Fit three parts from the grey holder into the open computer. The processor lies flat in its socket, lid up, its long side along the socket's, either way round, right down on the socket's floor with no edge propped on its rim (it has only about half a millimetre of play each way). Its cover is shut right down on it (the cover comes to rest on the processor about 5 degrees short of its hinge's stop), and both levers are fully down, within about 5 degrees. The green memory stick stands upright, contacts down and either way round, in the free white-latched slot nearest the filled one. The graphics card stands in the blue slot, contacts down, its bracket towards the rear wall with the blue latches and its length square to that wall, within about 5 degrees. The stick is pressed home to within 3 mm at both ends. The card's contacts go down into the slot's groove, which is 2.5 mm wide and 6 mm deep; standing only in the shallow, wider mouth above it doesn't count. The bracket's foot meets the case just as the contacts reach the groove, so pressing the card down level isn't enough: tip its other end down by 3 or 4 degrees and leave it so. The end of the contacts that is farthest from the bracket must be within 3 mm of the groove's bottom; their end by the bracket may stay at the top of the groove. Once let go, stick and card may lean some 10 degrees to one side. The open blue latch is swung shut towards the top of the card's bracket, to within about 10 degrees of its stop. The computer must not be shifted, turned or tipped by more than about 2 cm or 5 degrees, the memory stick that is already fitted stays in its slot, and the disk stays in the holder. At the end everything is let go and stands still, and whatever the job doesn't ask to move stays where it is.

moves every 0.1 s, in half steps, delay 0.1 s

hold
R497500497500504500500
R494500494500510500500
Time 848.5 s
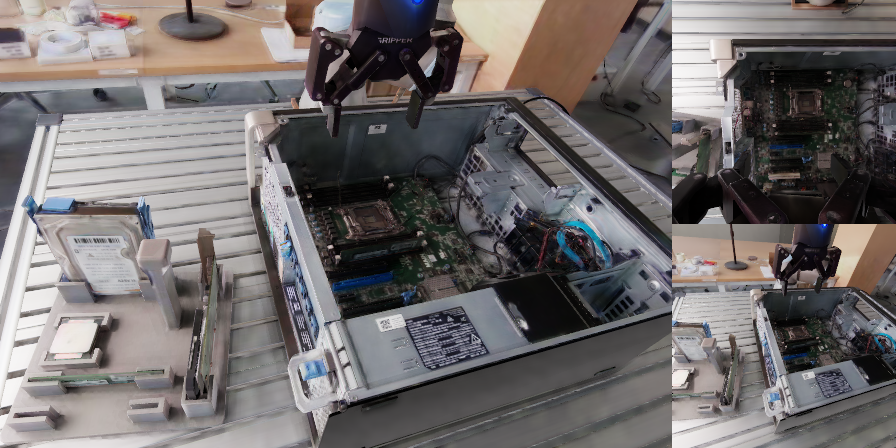C546 R520566347504600504596495528087

R490498489500516500500
R484498484500524500500
R480496479500532500500
R474496475501540502500
R471494470501546502500
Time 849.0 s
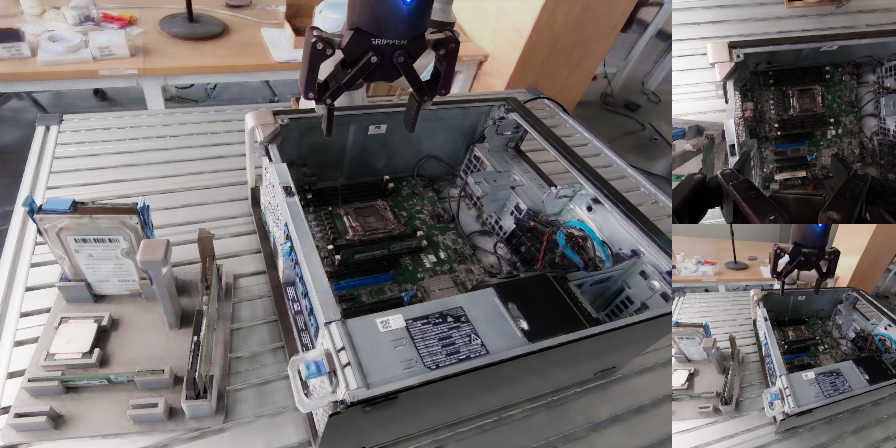C546 R519566346504600504598495519087

R465494466501554502500
R460494463501560502500
R455496461501566502500
R449496458501570502500
R444496456501576502500
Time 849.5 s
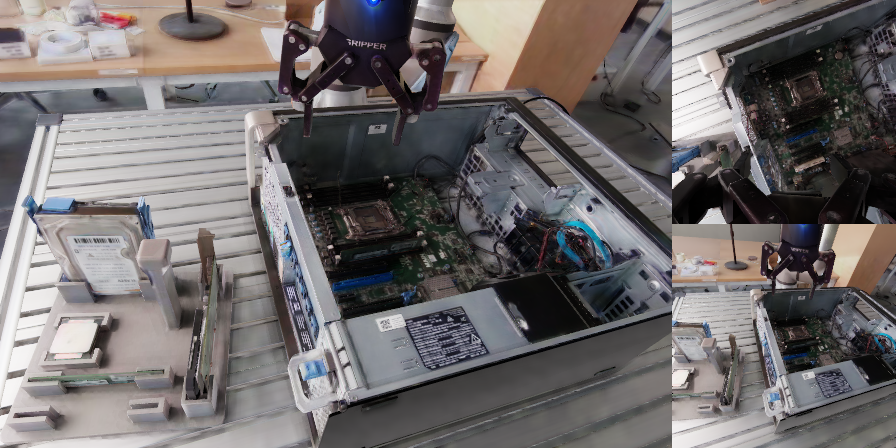C546 R513565341504600503599496491087

R441496453503580501500
R436496450503584501500
R432498450503588501500
R429500448503592501500
R425500450501596502500
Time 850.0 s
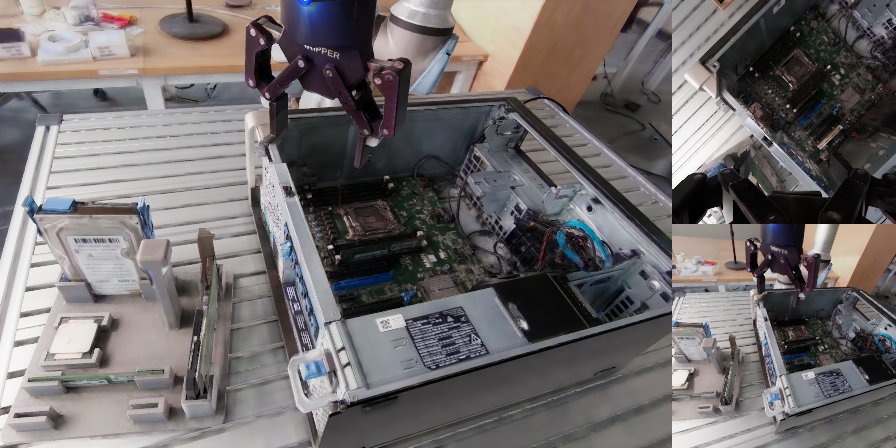C546 R504565333505600502585497447087

R423502448501598502500
R418502448501600502500
R416504449501602502500
R413506450503604501500
R411506452503606501500
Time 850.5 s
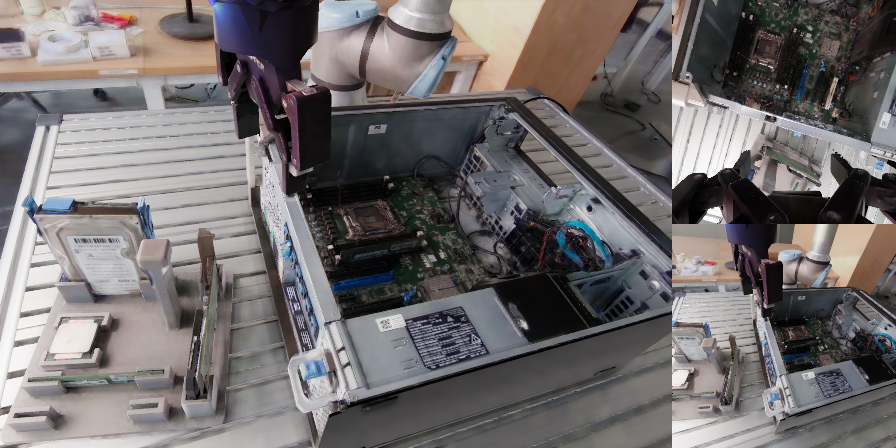C546 R492565325505600501547498412087

R410508453503606501500
R408510456503606501500
R406510456503604501500
R405512459503604503500
R406512461501602504500
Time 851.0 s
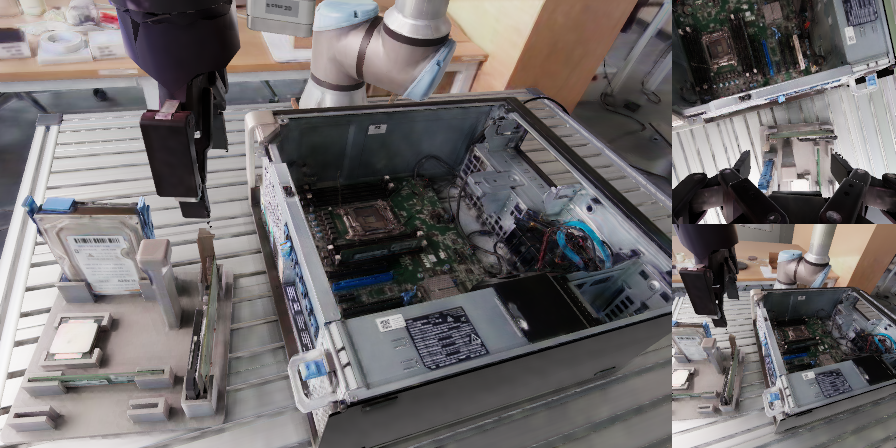C546 R480567319504600500499500400087

R407514463501602504500
R406514467501600504500
R409516468501598502500
R410516472503594501500
R410516474503592501500
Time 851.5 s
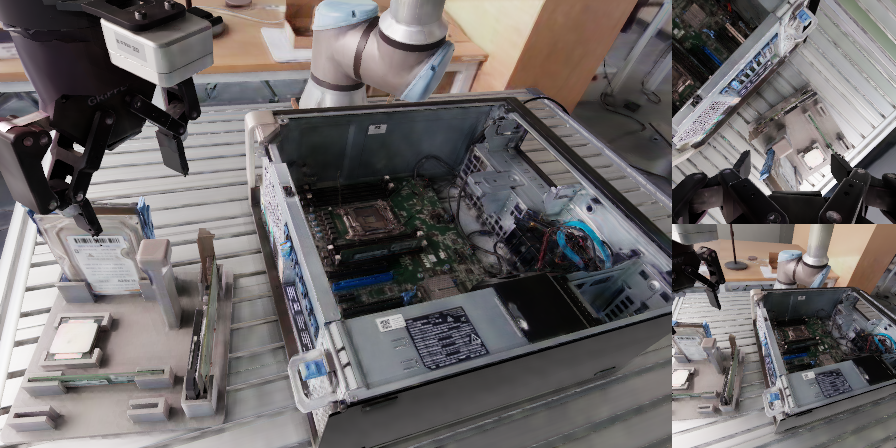C546 R466569314502600499449500414087

R414516477503588501500
R419518480503584501500
R422518483501578502500
R427516485501574502500
R432516486501568502500
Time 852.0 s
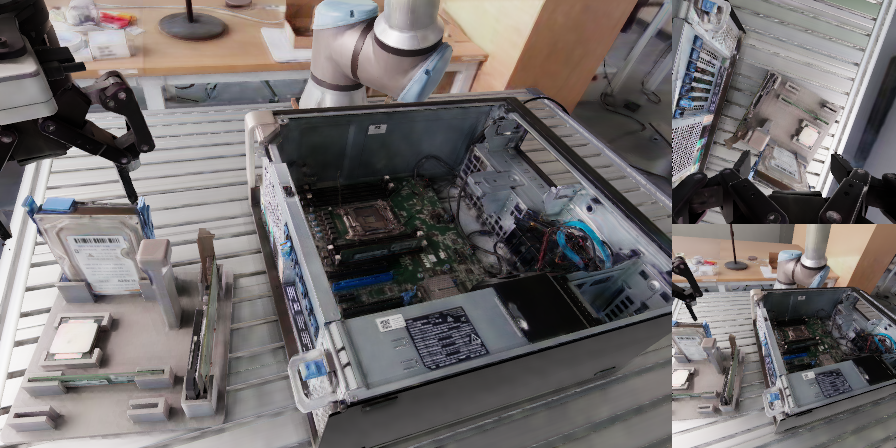C546 R454571311501600500417501445087

R437514488501564502500
R441514489501558502500
R448512491501550502500
R455510492500544500500
R462510494500536500500
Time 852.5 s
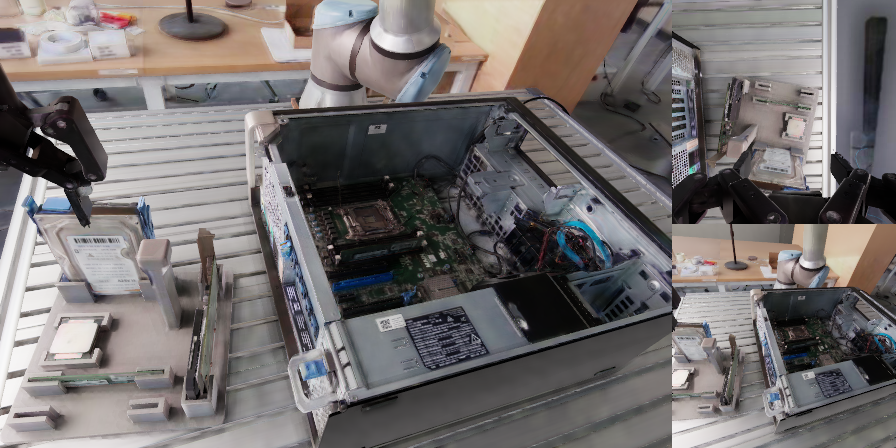C546 R445573309500600500403500474087

R469508496500528500500
R478506497500520500500
R486504496500514500500
R490502497500508500500
R495500498
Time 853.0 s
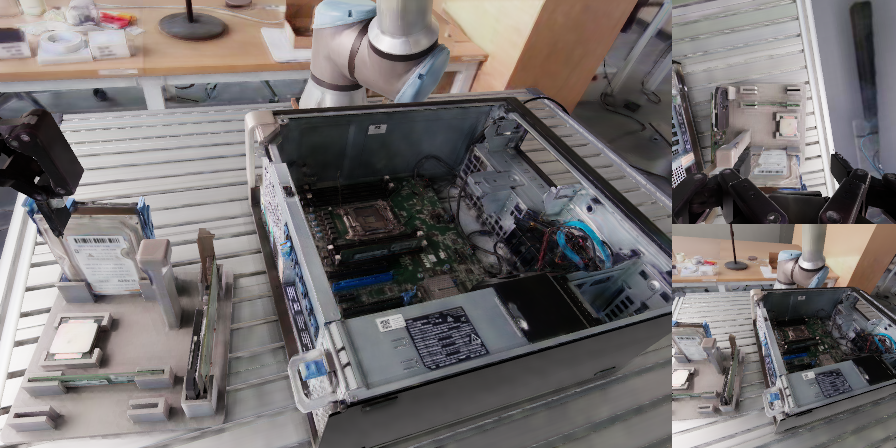C546 R440574309500600500401500488087

hold
hold
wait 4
R497526497
R493588492
R490666489
